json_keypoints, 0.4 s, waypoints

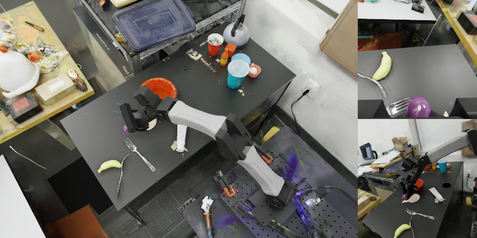R 569 248 108, 37 71 -60, 93 -29 24, 30. Camera 100 398 1071, 35 -30 -89, -64 -77 1
{"arm": {"points": [524.4, 162.8, 179.6, 545.9, 255.0, 101.8, 592.1, 240.7, 113.6]}}

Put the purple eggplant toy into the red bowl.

{"arm": {"points": [534.7, 119.5, 197.9, 591.6, 199.5, 125.5, 624.1, 171.7, 133.5]}}
